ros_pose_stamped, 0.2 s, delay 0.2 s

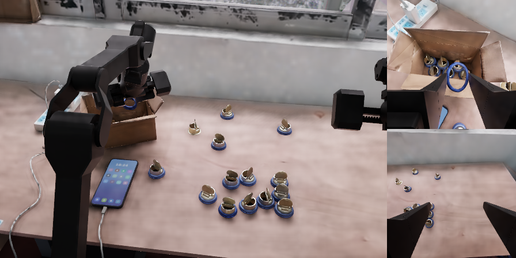R 350 -230 279, 77 0 -64, 0 -100 1, 85. L 537 301 144, 49 33 -81, 56 -83 1, 34. Camera -197 -1 623, 79 14 -59, 18 -98 0
right_pose: {position: {x: 0.3500, y: -0.2304, z: 0.2789}, orientation: {x: 0.906, y: 0.004, z: 0.423, w: 0.003}}
right_gripper: {position: 0.0854}
left_pose: {position: {x: 0.5367, y: 0.3011, z: 0.1437}, orientation: {x: -0.908, y: -0.282, z: -0.298, w: 0.089}}
left_gripper: {position: 0.0338}

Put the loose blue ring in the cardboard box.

right_pose: {position: {x: 0.3500, y: -0.2304, z: 0.2790}, orientation: {x: 0.906, y: 0.003, z: 0.423, w: 0.002}}
left_pose: {position: {x: 0.5603, y: 0.3339, z: 0.1499}, orientation: {x: -0.902, y: -0.301, z: -0.295, w: 0.096}}
left_gripper: {position: 0.0333}
